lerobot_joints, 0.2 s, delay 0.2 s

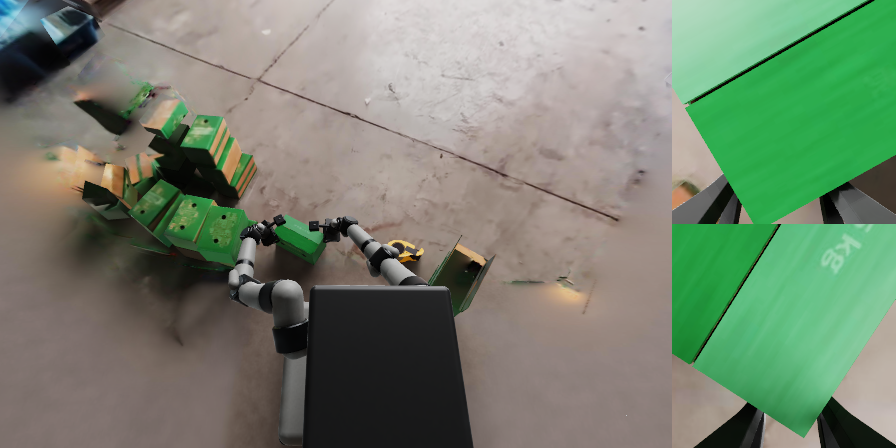R joints -36 -17 -37 -29 -32 12 -55, 506 104 98, -4 40 -91, 100 6 -1, 31. L joints -22 37 -20 -63 -10 14 -59, 510 334 94, 21 -35 -91, -85 -53 0, 45. Camera -157 31 1484, 47 2 -88, 2 -100 -1
{"right_j1.pos": -36.3, "right_j2.pos": -16.7, "right_j3.pos": -37.1, "right_j4.pos": -28.9, "right_j5.pos": -32.2, "right_j6.pos": 12.2, "right_j7.pos": -55.0, "right_grip.pos": 34, "left_j1.pos": -22.5, "left_j2.pos": 37.3, "left_j3.pos": -20.3, "left_j4.pos": -63.2, "left_j5.pos": -9.9, "left_j6.pos": 13.8, "left_j7.pos": -58.8, "left_grip.pos": 50}

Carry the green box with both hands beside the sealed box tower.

{"right_j1.pos": -36.1, "right_j2.pos": -16.7, "right_j3.pos": -36.4, "right_j4.pos": -29.5, "right_j5.pos": -32.3, "right_j6.pos": 11.4, "right_j7.pos": -54.5, "right_grip.pos": 47, "left_j1.pos": -22.7, "left_j2.pos": 35.8, "left_j3.pos": -19.7, "left_j4.pos": -62.5, "left_j5.pos": -10.2, "left_j6.pos": 12.2, "left_j7.pos": -59.0, "left_grip.pos": 64}
